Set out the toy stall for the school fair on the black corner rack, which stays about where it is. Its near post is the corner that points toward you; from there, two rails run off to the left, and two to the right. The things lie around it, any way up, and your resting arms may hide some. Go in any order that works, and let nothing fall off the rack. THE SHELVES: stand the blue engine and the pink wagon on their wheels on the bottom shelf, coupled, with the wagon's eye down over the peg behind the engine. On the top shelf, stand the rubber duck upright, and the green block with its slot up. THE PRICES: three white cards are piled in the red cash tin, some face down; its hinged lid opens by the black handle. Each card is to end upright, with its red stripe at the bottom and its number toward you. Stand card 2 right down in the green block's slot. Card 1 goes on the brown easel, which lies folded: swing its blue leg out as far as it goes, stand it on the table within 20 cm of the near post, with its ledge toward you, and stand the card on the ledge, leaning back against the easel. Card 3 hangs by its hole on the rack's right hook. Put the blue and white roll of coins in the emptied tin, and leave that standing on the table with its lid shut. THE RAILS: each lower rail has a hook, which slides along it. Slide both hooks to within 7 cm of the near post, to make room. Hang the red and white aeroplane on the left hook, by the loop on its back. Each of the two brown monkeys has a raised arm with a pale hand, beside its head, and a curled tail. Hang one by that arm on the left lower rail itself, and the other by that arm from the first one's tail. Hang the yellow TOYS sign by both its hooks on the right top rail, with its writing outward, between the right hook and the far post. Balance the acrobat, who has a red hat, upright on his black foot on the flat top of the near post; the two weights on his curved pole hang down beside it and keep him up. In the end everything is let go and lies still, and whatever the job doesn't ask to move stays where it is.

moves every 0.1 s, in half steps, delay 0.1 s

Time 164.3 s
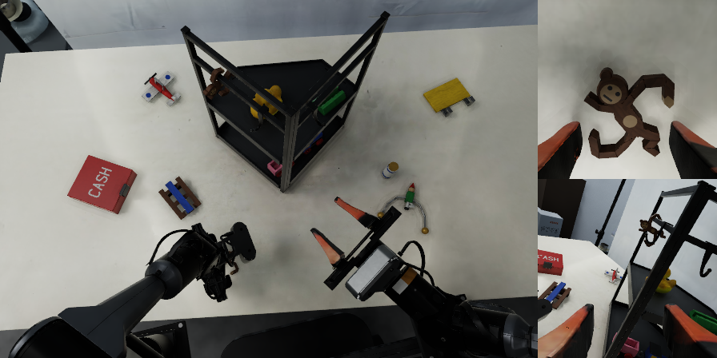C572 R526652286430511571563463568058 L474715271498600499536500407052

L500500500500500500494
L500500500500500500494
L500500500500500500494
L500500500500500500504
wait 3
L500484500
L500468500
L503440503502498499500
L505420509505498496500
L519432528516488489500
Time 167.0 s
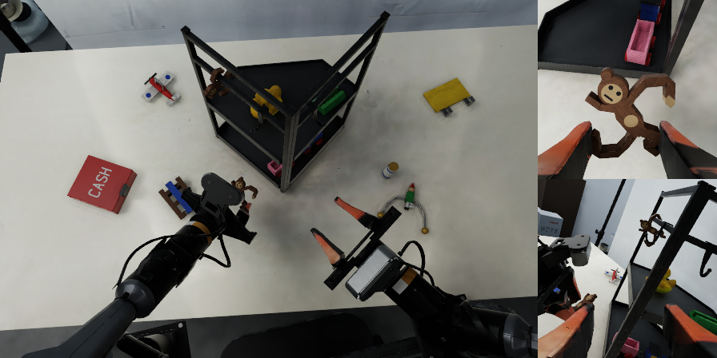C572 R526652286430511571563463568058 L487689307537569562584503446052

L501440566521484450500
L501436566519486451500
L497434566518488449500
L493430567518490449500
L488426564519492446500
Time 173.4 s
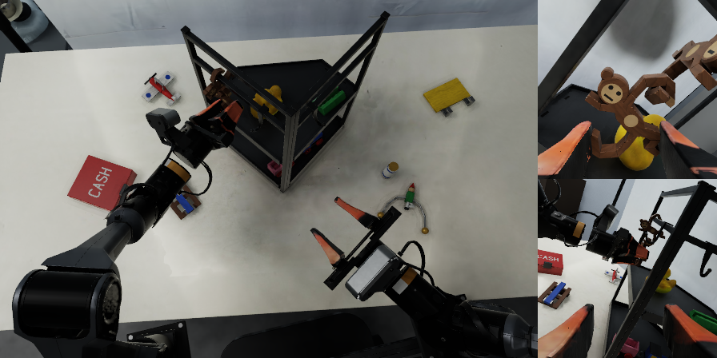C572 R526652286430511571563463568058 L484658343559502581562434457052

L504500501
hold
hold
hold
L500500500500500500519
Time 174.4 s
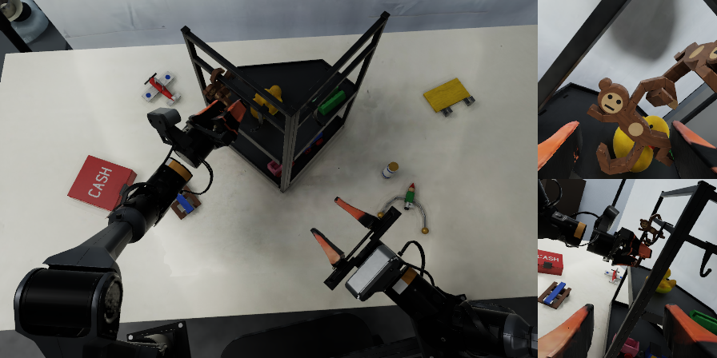C572 R526652286430511571563463568058 L485658343559502581561433458070

L493502492
L489502483
L479502471
L474498462
L478492469
L481488470
L483490470
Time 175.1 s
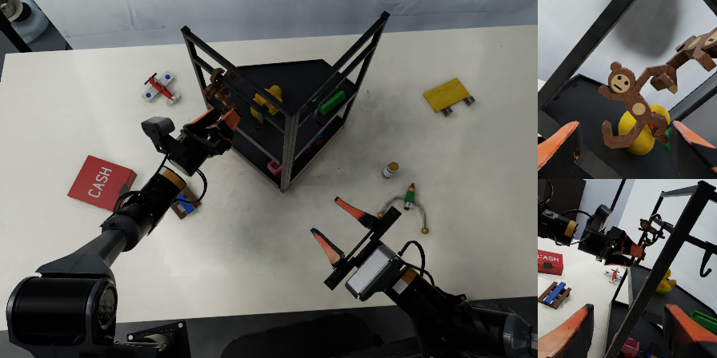C572 R526652286430511571563463568058 L482660339558503581561433459070

L483490470
L484490474
L486490475
L487492477
L487492477
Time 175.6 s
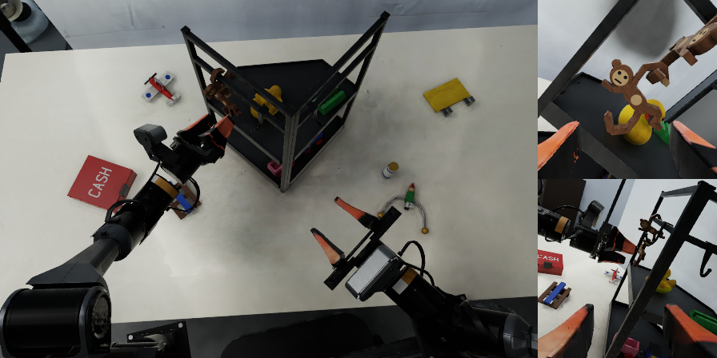C572 R526652286430511571563463568058 L479659335558503581561433459070

L487492477
L490490482
L494492487
L497492489
L497492490
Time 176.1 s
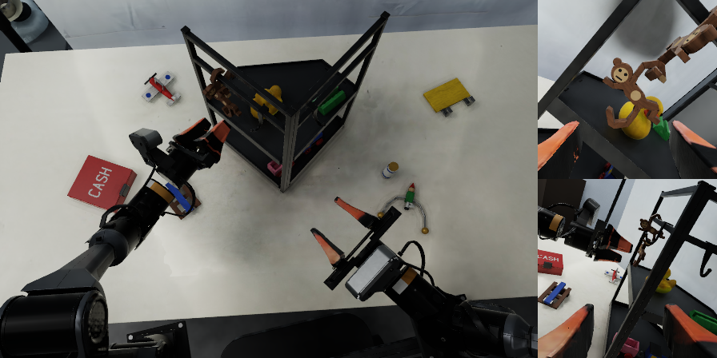C572 R526652286430511571563463568058 L478659333559503581561433458070

L497492490
L497492490
L498494492
L499496496
hold
hold
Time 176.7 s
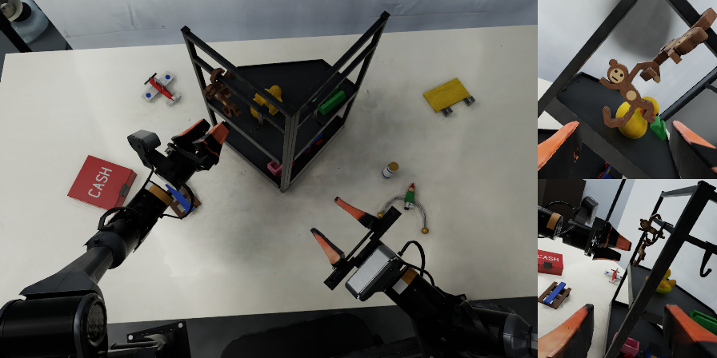C572 R526652286430511571563463568058 L477658332559502581561433457070

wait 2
R488522495488492502500 L485508513489490493500
R477546492478484504500 L470516526481478485500
R471566486466478506500 L457524536473468479500
R470574482459474504500 L449530540470464476500
R471572479457474502500 L451530540469464474500
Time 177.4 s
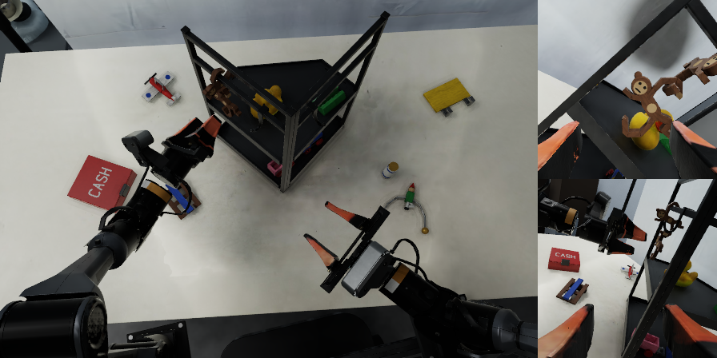C572 R522660284423518561556475579058 L471661336547507588559423474070

R473572479455476503500 L453528539471466473500
R476568476454476501500 L454526541471466473495
R479564477454476499500 L456524542472466475495
R480558477454478499500 L458528542471466473500
R479554477453478497500 L460530541471466473500
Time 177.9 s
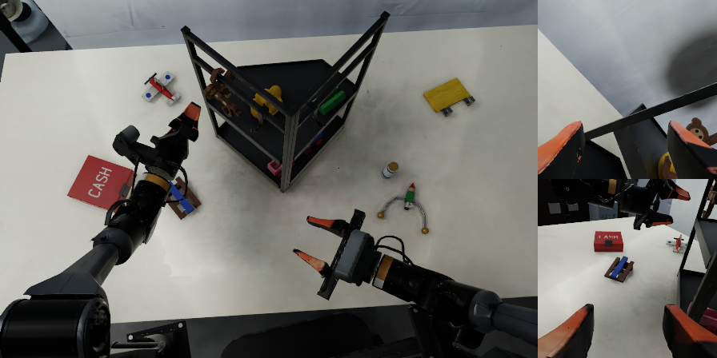C572 R517675280415534539542501591058 L461666343527518595547412503066

R479544479456478499500 L464534540471466473500
R480536481456478499500 L466538541469466472500
R482530480456478499500 L468540541467468472495
R484528480456480499500 L470542540466470470495
R488526481457480496500 L474542537468470470500
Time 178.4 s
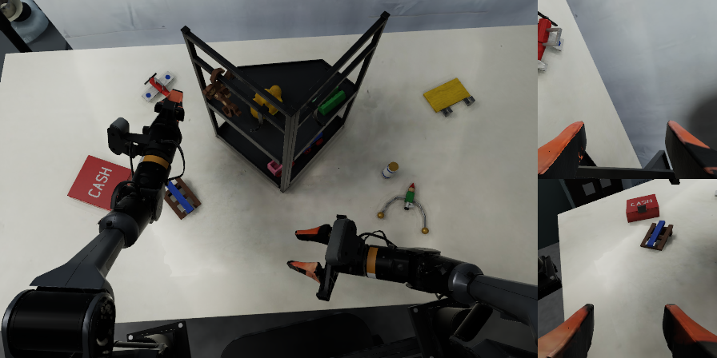C572 R514684275412546513529530591058 L452671351508532594527408529061

R490522482457478496500 L475544537467472468500
R492518486457478494500 L475544535467474468500
R493518485457478494500 L474544533467476466500
R497516484458478492500 L470544532468476464494
R500514485457480490500 L466546531468476462494
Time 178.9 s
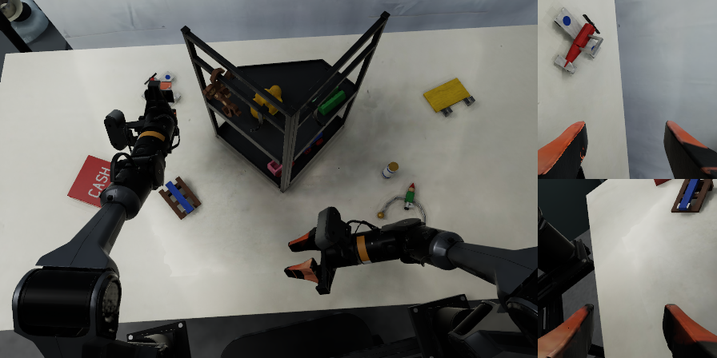C572 R512690271415550484517555582058 L446678358499550587500413550058

R503512489459480487500 L465548529470478461500
R505512488459480487500 L464548527469480459500
R505506494471486492500 L466548525473484458500
R503500497484494496500 L466548525474488456500
R501496502 L468548524476490455495
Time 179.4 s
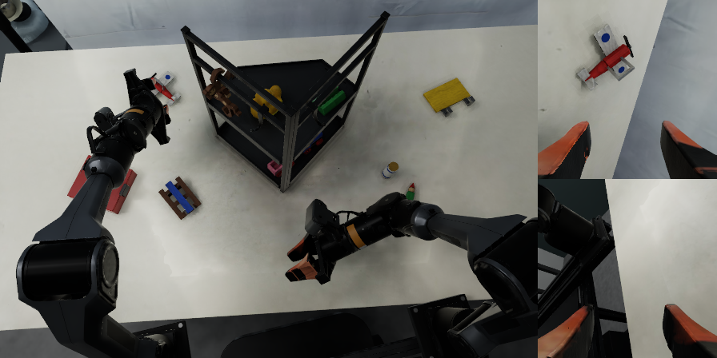C572 R513692268422550462513572568058 L437686364501565576468428562056

R498494507 L468548524478490454495
R498494507 L467546522479492452500
R498494507 L466546520483494451500
R498496507 L470544517486494452500
R499496504 L477540513487496458500
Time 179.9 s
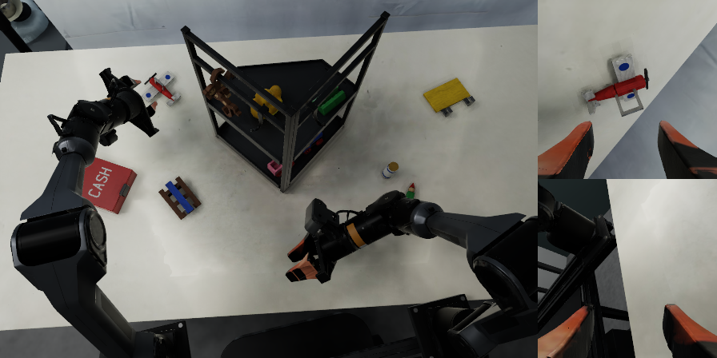C572 R513692268422550462513572568058 L427695368516571569442450565051

L484532511491498463500
L498520507494502475500
L502516506496502478495
L502514506496502480495
L499514504496502480500
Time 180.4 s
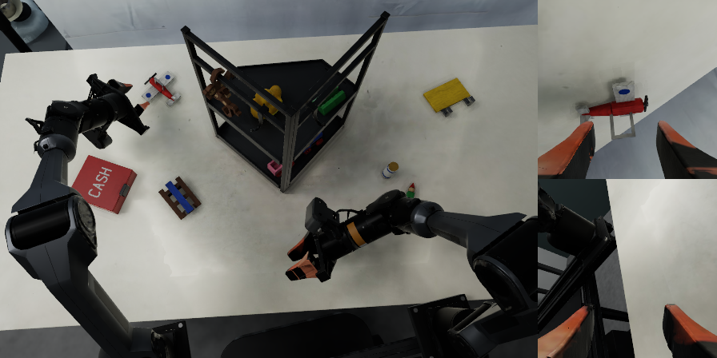C572 R513692269422550462513572568058 L422700370524570567433463564047

L499516502496502480500
L499514502496500480500
L499514504497500482500
L501512504497502482500
L507508504498502486500
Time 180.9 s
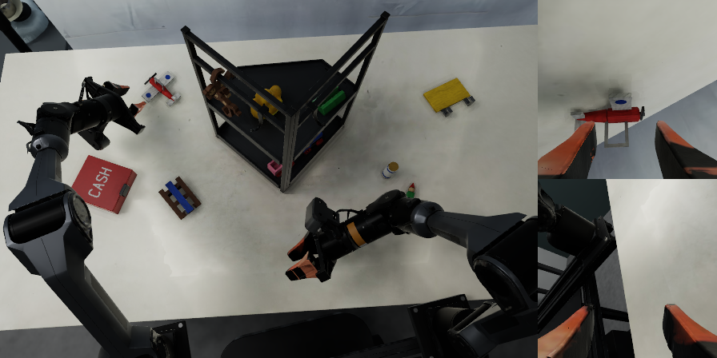C572 R513692269422550462513572568058 L419703370530569566429470563047

L511506501499502490500
L513502500498502492500
L515502500498504494500
L515502500498504494500
L513504500498504494500
